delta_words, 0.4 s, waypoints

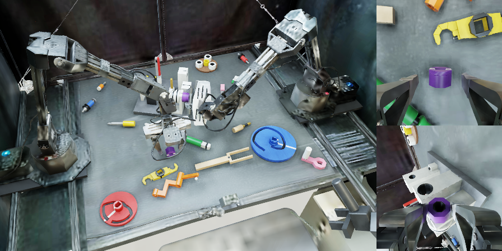R -3 773 834, -38 48 79, -10 83 -55, 34. L -64 836 648, 8 97 -23, -95 1 -30, 56. Camera 864, 0 74 67, 100 0 0

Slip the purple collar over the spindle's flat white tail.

R right 0 tipaway 0 close 7 L right 1 down 6 near 4 cw 1 open 1
